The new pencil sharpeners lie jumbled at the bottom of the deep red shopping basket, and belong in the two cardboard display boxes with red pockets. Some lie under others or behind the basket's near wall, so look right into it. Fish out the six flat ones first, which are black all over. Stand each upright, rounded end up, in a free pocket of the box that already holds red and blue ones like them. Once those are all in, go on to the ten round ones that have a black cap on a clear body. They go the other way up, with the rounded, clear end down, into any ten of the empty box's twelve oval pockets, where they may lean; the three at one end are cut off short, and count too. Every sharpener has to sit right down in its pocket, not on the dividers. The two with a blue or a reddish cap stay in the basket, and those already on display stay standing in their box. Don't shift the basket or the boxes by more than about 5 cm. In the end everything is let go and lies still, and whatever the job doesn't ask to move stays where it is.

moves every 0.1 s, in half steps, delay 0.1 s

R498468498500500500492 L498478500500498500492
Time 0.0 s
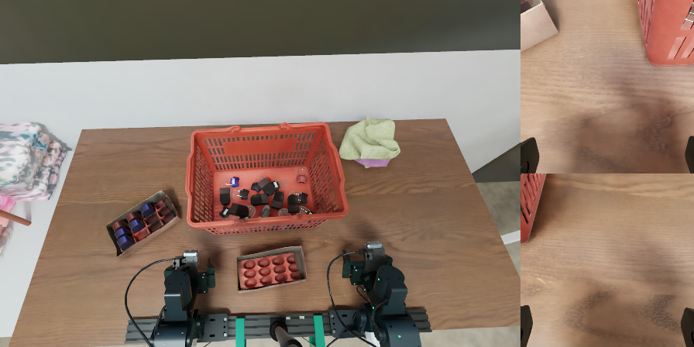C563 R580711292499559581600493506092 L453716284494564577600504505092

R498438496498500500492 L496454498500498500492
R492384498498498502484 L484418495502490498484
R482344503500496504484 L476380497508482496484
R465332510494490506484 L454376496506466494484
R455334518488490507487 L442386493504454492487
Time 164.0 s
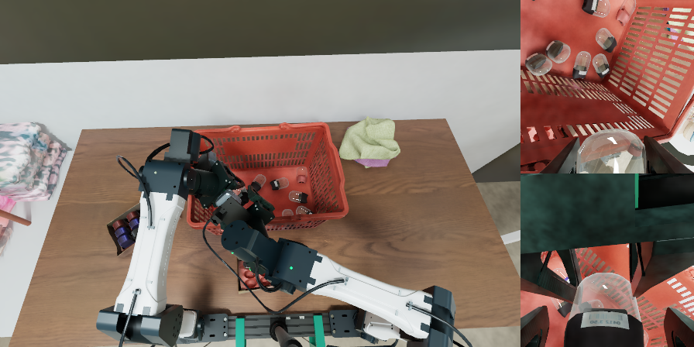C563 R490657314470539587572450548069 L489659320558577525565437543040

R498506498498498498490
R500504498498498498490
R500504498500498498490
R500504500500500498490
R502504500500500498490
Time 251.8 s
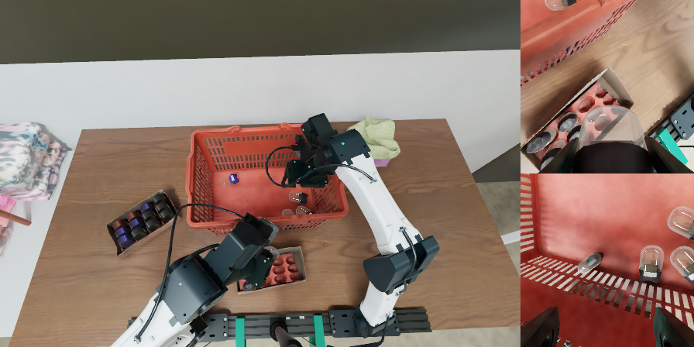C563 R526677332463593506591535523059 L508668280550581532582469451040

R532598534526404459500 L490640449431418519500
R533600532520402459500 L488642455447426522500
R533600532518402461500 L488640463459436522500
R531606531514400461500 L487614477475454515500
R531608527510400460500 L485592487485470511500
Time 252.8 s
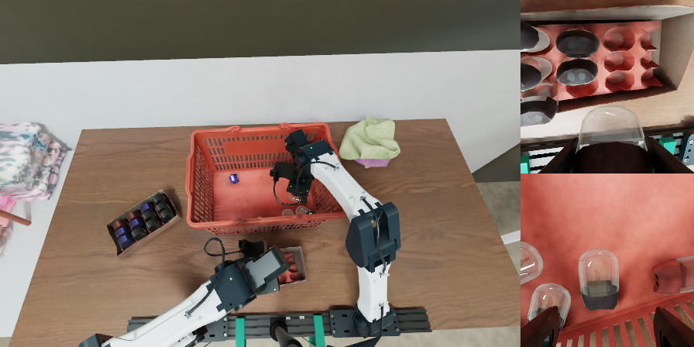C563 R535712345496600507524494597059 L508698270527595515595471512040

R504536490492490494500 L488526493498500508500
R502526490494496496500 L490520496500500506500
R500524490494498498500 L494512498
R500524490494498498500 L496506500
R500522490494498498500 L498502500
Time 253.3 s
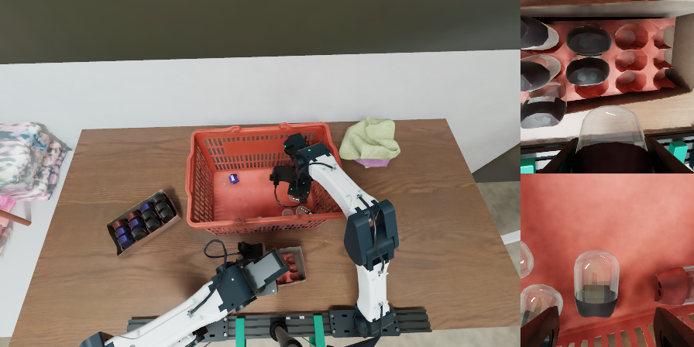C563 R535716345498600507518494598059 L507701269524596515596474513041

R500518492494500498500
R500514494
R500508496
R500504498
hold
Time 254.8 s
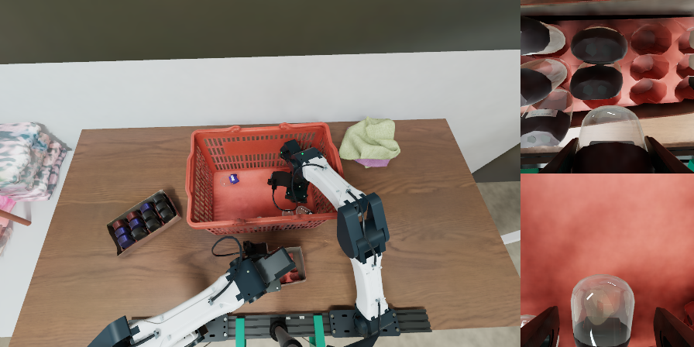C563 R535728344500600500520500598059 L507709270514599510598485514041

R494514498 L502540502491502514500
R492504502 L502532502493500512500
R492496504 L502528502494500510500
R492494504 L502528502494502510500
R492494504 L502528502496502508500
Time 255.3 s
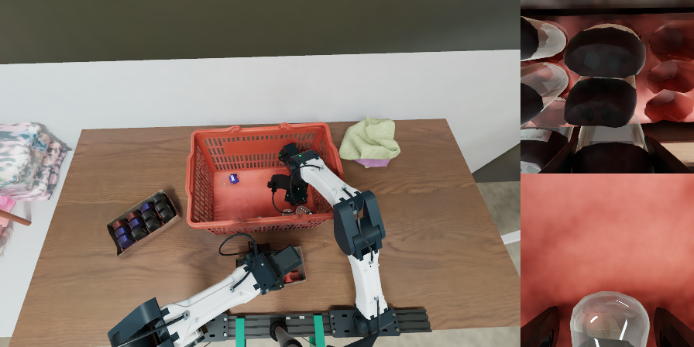C563 R535732343502600497521503598059 L508716271505600504599494514041

R492494504 L502528502496502508500
R492494504502500504495 L500524502496500508500
R494494506502500504495 L498522500496500508500
R496494506502500502490 L498514500498502506500
R498496506502500502490 L498508500
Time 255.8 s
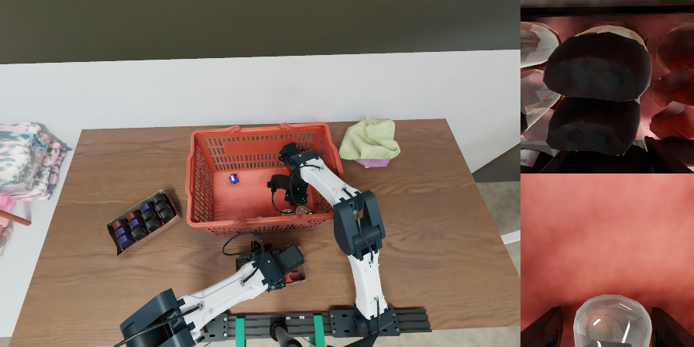C563 R534731343500600496521504598053 L508721271502600502599498514041

R498496506502500502490 L498506500
R498496506502500502490 L498506500
R500496504502500500490 L498506500
R500496504502500500490
R500496504502500500495
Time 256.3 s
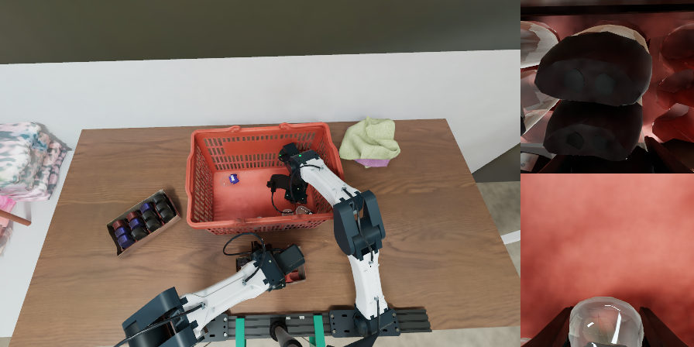C563 R534731343499600496521504598040 L508721271501600502599499514041

R500496504502500500495
R500496502502500500495
R502498502500500500505
hold
hold
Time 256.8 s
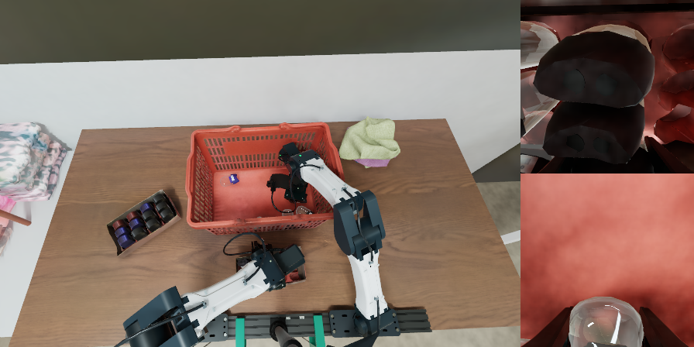C563 R534731344499600497521503598040 L508722271500600502599499514041

hold
hold
R502474498500504500500 L502498502500500500514
R500448496500508502500 L502498502500498500506
R494410496500526510500
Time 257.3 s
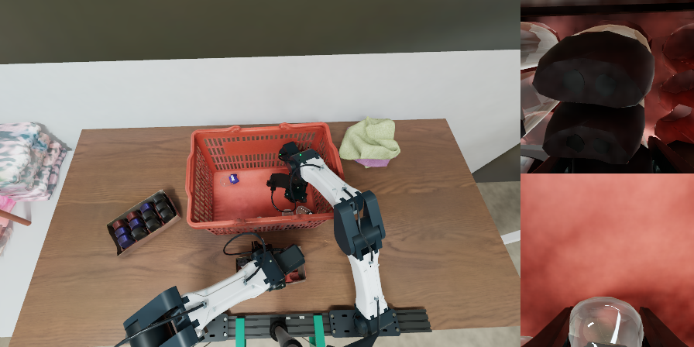C563 R534730344499600497521504598040 L508722271500600502599500514048

R486378495503544518500 L502496502
R476362495503566528500 L504472502
R470356495502582536500 L504448502
R468368489496592540500 L508416504502500496500
R473380483488598541500 L510394506506502492500
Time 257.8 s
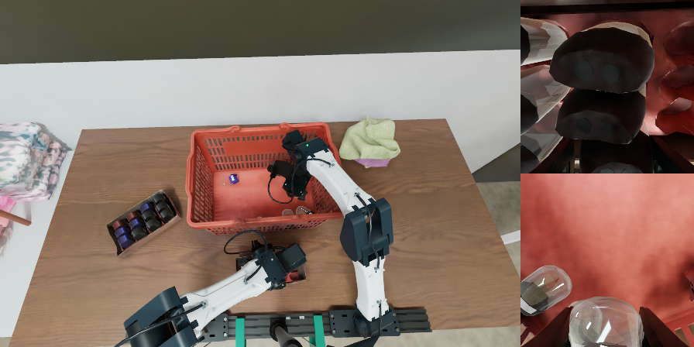C563 R529709342485599498554510584040 L507717271496600500599504514047

R473386479480598543500 L515378517523526483500
R473384477474598543500 L517372523539548478500
R477382477470598545500 L513378529551568482540
R479380477468596545500 L508386534559576487540
R483378473462594544500 L504394542566576495521
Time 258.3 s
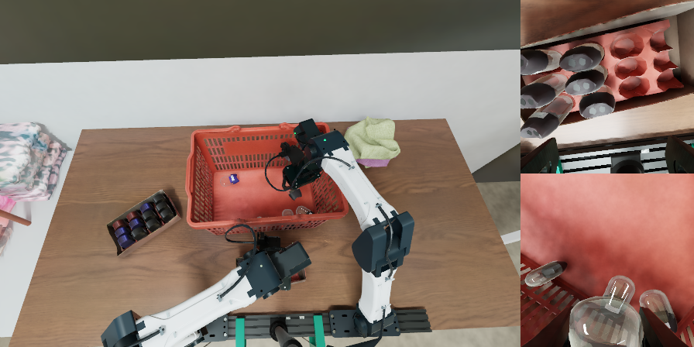C563 R525691339462592500586536537040 L511693274511597520599492485086

R483376471458592544500 L500394548572574499500
R485376469454590546500 L505388560578570504500
R488376465452588546500 L503382566582564508500
R486382457452578542500 L501382574585556516500
R484388451454568538500 L496382576587548522500
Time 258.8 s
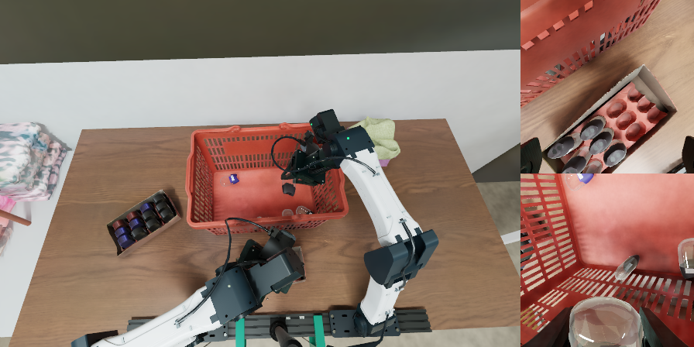C563 R522673335443582503580557482040 L513676283528581551585504447088

R482412447465548528500 L492382584589538530500
R482434447475532521500 L488384590588528536500
R492458462485518513500 L484404595578514542500
R493478470490508508500 L484426595568506545500
R495494480494504504500 L488464582546502538500
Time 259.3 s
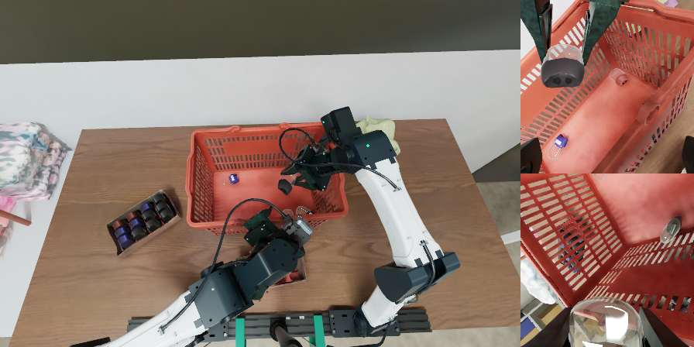C563 R520660329433574507563562452040 L517653300536546581570544444088

R497498484 L493498568526500533500
R497498484 L492514540511500525500
R497494486 L491518520503500514500
R497494488 L490510508502500506500
R498494492 L490508506
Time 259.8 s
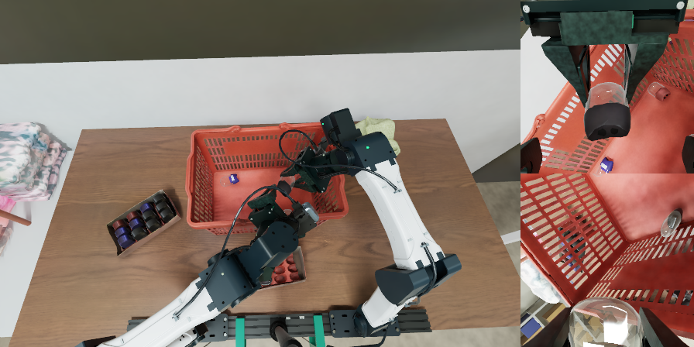C563 R520660327433574506562560450040 L518649310531537587562562452088

R500496496 L490510506
L490510506
L492506504
L494500500
L498496498
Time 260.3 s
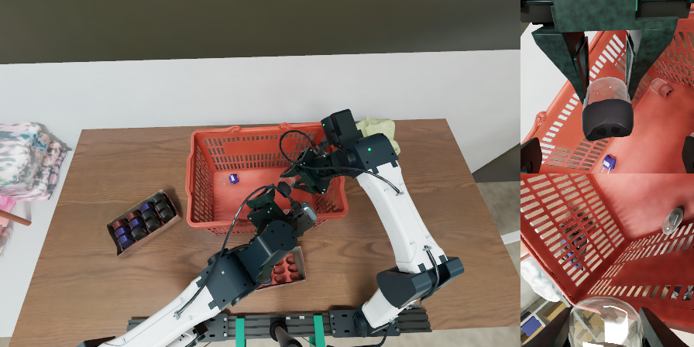C563 R520659327432573507561561450040 L517651311530538588561563452088

L498496498
L500496498
hold
hold
hold
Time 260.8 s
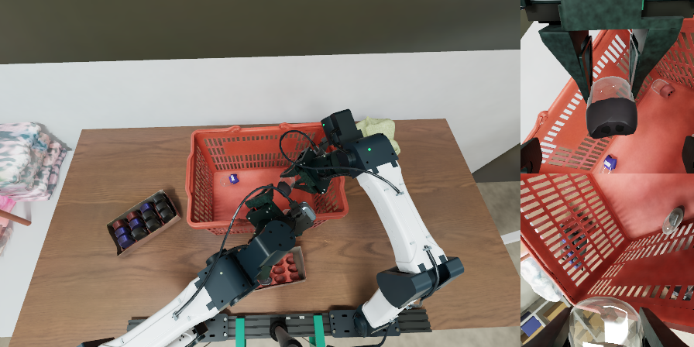C563 R520659327432573507561561450040 L516650311530537588562563453088

hold
L507506512500498498500
L513510527500496498500
L516522541
L522534551496498502500
L520532543496500504495
L519526533496502504495
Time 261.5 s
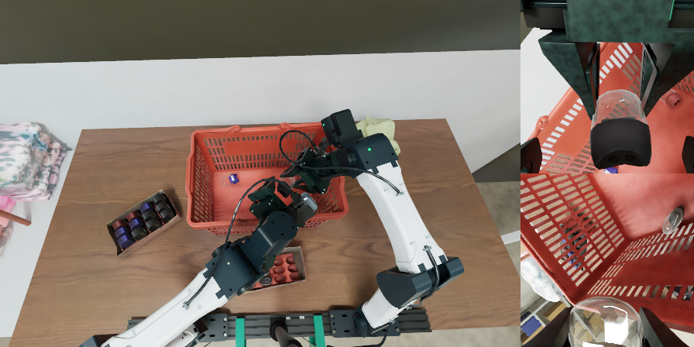C563 R520659327432573507561561450040 L518652317528535589565561455087

L513516519496502504490
L510510510498502502490
L508504506498502502490
L508504506498500502490
L508504506498500502490
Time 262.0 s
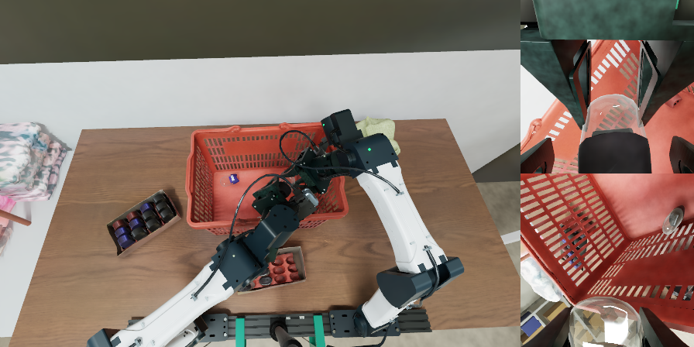C563 R520659327432573507561561450040 L519654319529536589564561454071

L506504506498500502490
L506500504500500502490
L504494504500500500490
L502492502502500500490
L500492502502500498490
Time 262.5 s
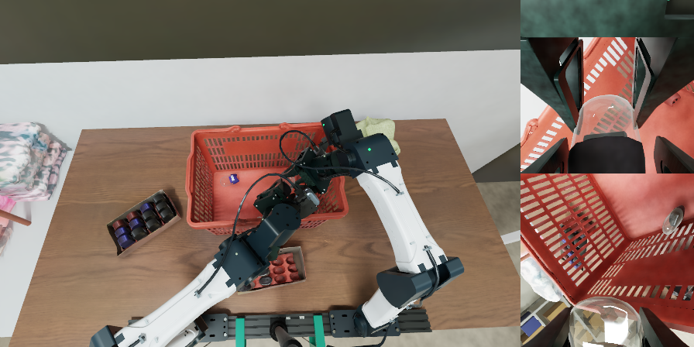C563 R520659327432573507561561450040 L520655320528537588564562453052

L500494500500500500490
L500494500500500500490
L502496500500500500490
L502498500500500498490
L502498500500500498495
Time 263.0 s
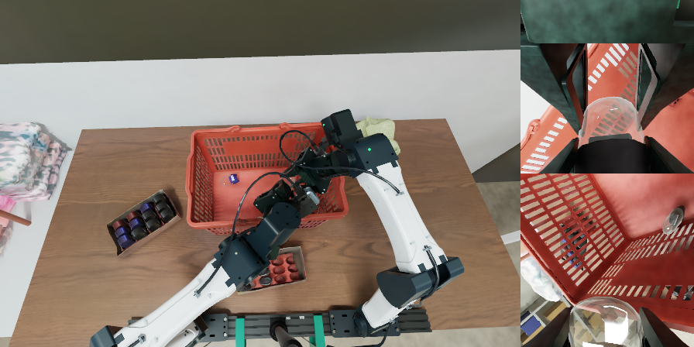C563 R520659327432573507562561450040 L520655320528537588564562454040

L502500500500500498495
L502500500500500500495
L502500500500500500505
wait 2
R500500500500500500519
R500500500500500500519
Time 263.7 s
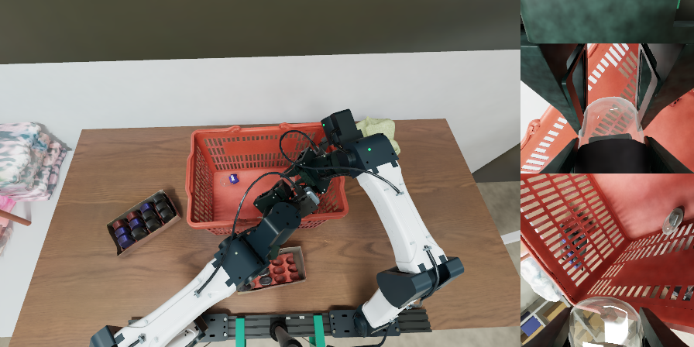C563 R520659327432573507562561450044 L520655320528537588564562454040

R500500500500500500511
hold
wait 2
R524488499500496494500 L495492472500506506500
R548476498502492490500 L489486445499512514500
R546522510511478472500 L488482417500530534500
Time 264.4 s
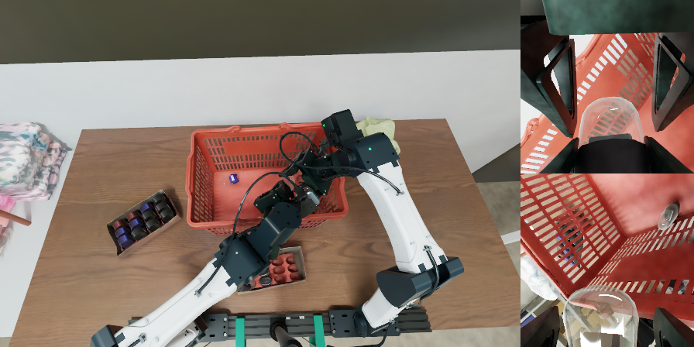C563 R521658324434575504563559450059 L519656319528540587561563452040

R537578530518466457500 L490472403504544548500
R523634531515454443495 L498478406505556558500
R515654527515448437495 L506488412505564564500
R511658517513442437493 L508506420505570568500
R513658517513440439495 L509514426505574568500
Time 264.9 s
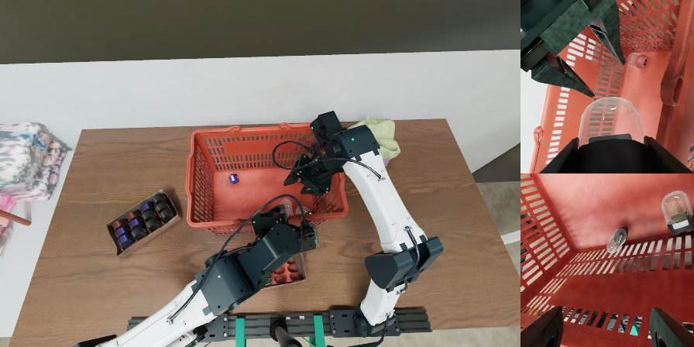C563 R525675327455589496586542471053 L517655301535555576519575437040

R515660515511440440500 L507526434505576568500
R518662511509440440500 L507536438503578568500
R520652505508450448500 L508556450501578568500
R520640503506458458500 L510572458499580570500
R524608499503474470500 L508590466495582568500
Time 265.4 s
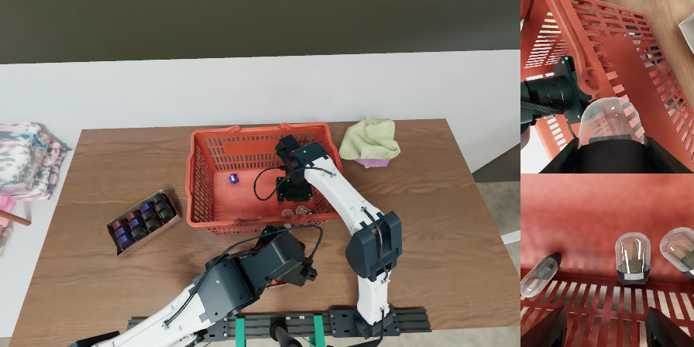C563 R524705328487599490599514508050 L517663290536574557456568441040

R522584499501484478500 L503598472491582566500
R518552499501492484500 L499616478487580561500
R512530499499496488500 L491634482483578561500
R508520498498496490500 L485642485484568553500
R506518500498498492500 L485636485484558541500
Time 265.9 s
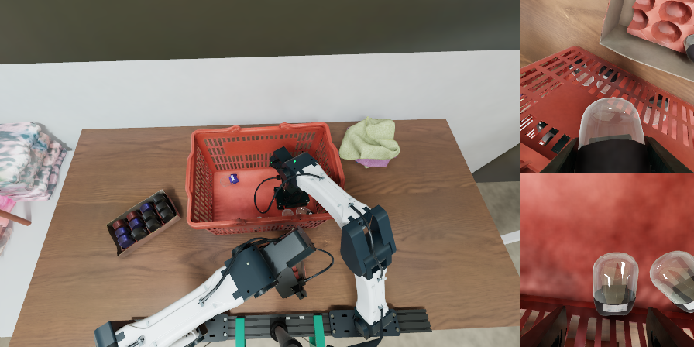C563 R526716328495599491598506517050 L519682286526590536412537469040

R506518500498498492500 L487610487487540525500
R506518500498498492500 L485588487489524518500
R504514500 L484558489491514512500
R504506500 L482538489494508508500
L484528491494504506500
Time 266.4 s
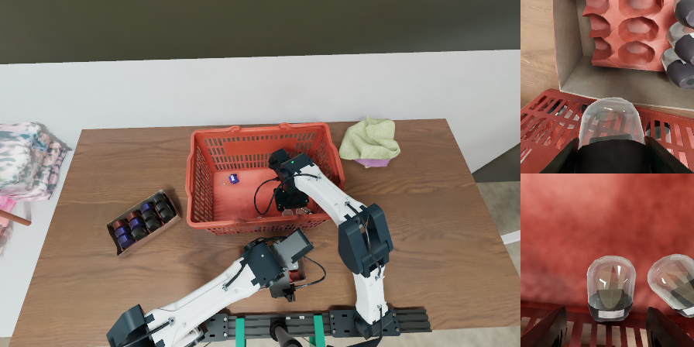C563 R527718328499599490598503518050 L519697286520594528404525487040

L484524491494502506500
L484524491494500506500
L484522493494500506500
L486518493496500504500
L492512496
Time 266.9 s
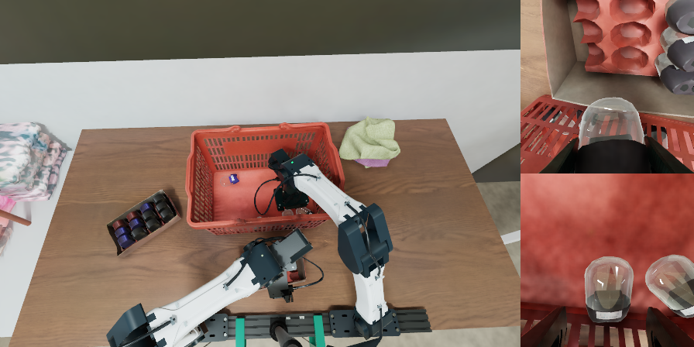C563 R527718328499600490598502518050 L517699285519595526403523488040

L496506498
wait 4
R498518500498504500500 L500504496498502502500
R498536500494506498500 L500508494494504504500
R500556494488506495500 L502520494492504506500
R503570488484506493500 L502532496492504510500
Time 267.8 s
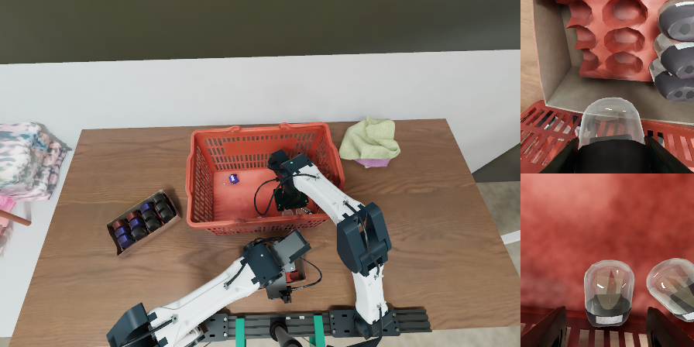C563 R527721328500599489598502518050 L517701284518595524403522488040

R500558490486506495500 L504546498489502514500
R500542490490504496500 L504556500489502516500
R500524494494504498500 L504556502489500516500
R498510498 L504552500489500514500
R496506498 L502542500491500512500
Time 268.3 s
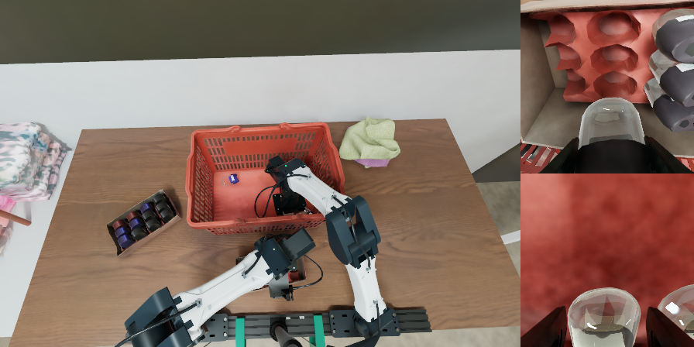C563 R528730326505598482598499517050 L517710284510598517401512488040

R496504500 L504534500494500508500
R496504500 L504530500496500508500
R496504500 L502530500496500508500
R496504500500504502495 L502530500496500508500
R496502500500502502495 L502530500496500508500
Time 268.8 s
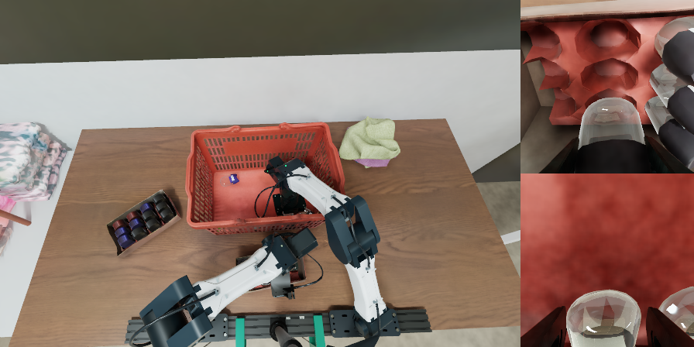C563 R528730326505598481599498516049 L518716285505599514401507488040

R498500500500502502490 L502526500496500506500
R498500498500500502490 L500522500496500506500
R498500498500500502490 L500514500
R500500498500500502490 L500508498
R500500498500500502495 L500506500
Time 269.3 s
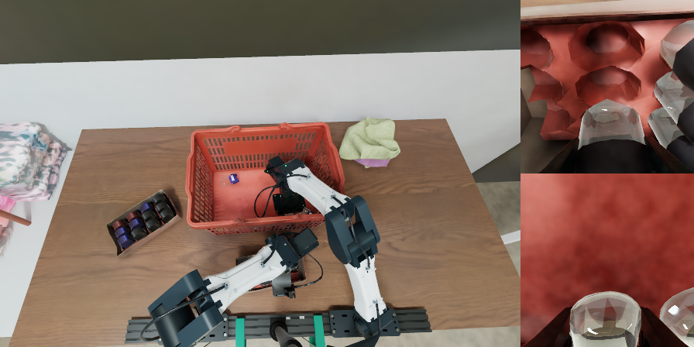C563 R528730326504598481599499516040 L518720285502599512401504488040

R500500498500500500495 L502506500
R500500498500500500495 L502506500
R500500498500500502505 L502504500
hold
L502496500
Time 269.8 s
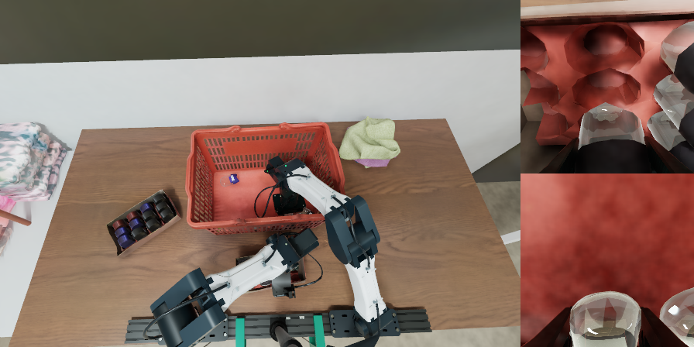C563 R528730326504598481599499516040 L518721285501599511401503488040

L502496500
L504496502
L504496502
L504496502
L504496502
L504498502
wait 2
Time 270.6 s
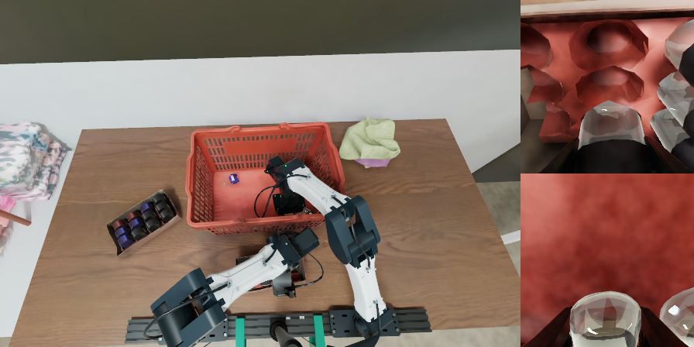C563 R528730326504598482599499516040 L518721285502599511401503488040

hold
R498472504500502502500 L500500500500500500514
R495444512500504502500 L500500500500500500506
R487396523503520512500
R482362537509534520500
R478346537511554531500 L500476500
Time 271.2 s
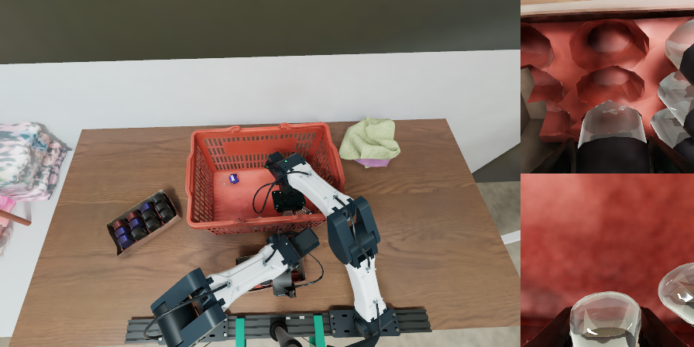C563 R526723327501598479599501512040 L518721285502599511401503488047

R478330537514568539500 L500454498
R477320529512576547500 L502424500
R475318517508580552500 L502404502504498494500
R478326501501580558500 L498378502513484473500
R480332491497580564500 L492362500520470455500
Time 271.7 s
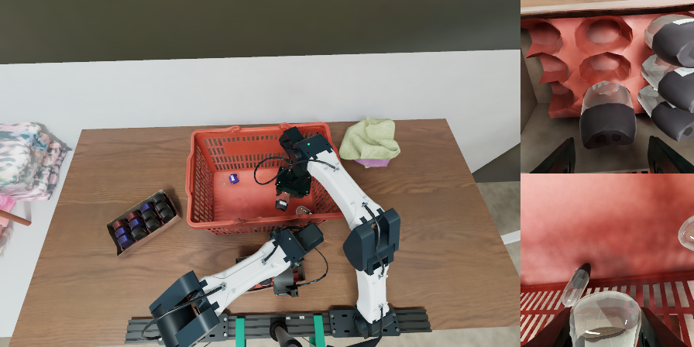C563 R521696333470595491592526472040 L518710285500600510401501487047

R487342473491576572500 L478358497519454441540
R494356454481572575500 L470370499515442437540
R495374436475560573500 L464392500505436434521
R493384426473548569500 L464408504497434434500
R485412429474532549500 L463418514491434432500
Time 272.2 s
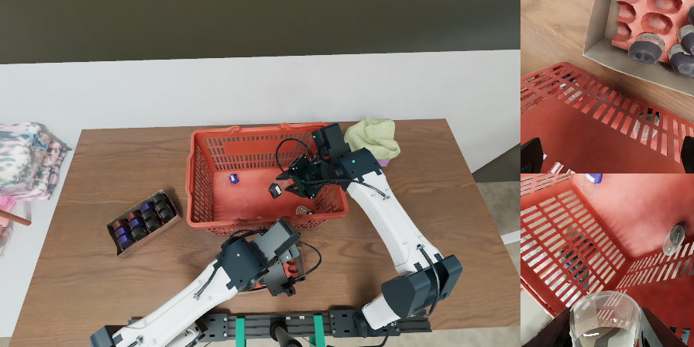C563 R517669329431571515550561439040 L514682286534589530417543464087

R481436439476520533500 L465420520487434429500
R488464465483512517500 L467424526485436429500
R495482478490508508500 L469426531483438427500
R501484488496504504500 L468428537481442425500
R502482490 L468430543482446423500
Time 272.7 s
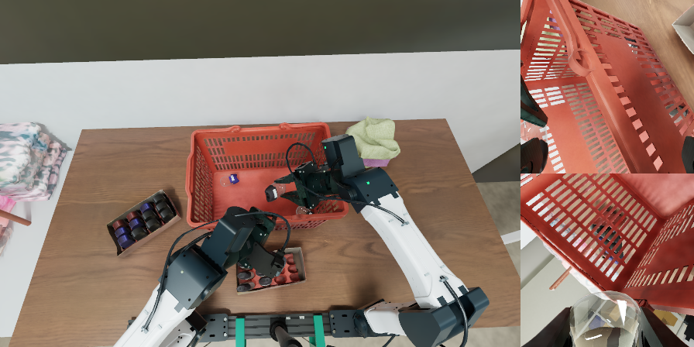C563 R515661322422560517531561427040 L507661295555566550468573440087

R502480490 L478442547481456427500
R502482490 L488456547481464431500
R502482490 L504488540482476449500
R502488494 L517512531482486465500
R502496496 L513526517483492481500
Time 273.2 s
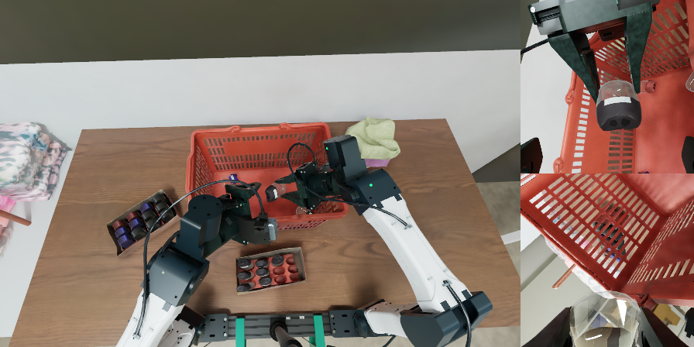C563 R515659321421559518529562427040 L505647308564540565518575436087

L506528506484494491500
L500520498490496494500
L500516496492496496500
L500516496494498496500
L500516496494498498500
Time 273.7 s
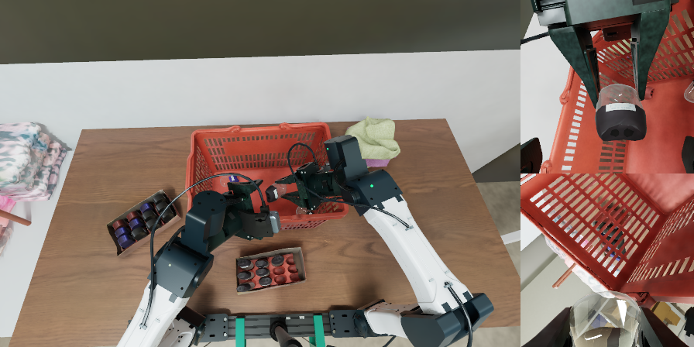C563 R515659321421559518530562427040 L506649310564541565522571433087

L500512496
L500504496
hold
hold
L498496498
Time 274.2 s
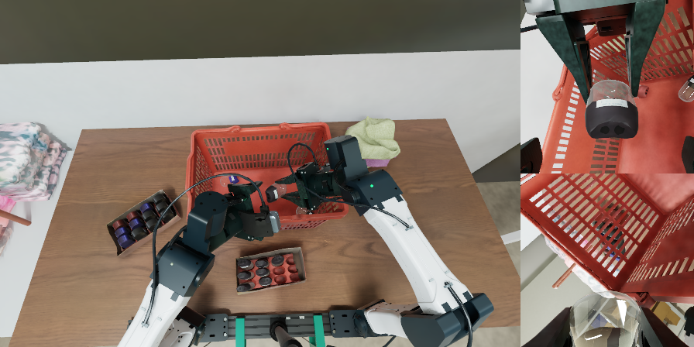C563 R515659321421559517530561427040 L506651310564542564523569431087

L498496500
hold
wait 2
L510506508
L521512519504502500500
L533524532
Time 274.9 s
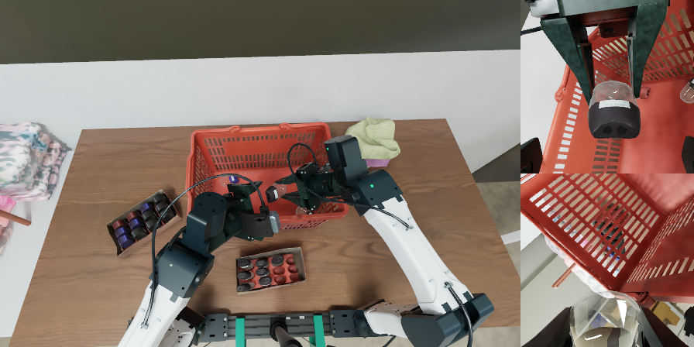C563 R515659321421559517530562427040 L506650310565540565524570433087

L538540538
L532540534494498506495
L525532527496496504495
L513520519498496502490
L506514510498496502490
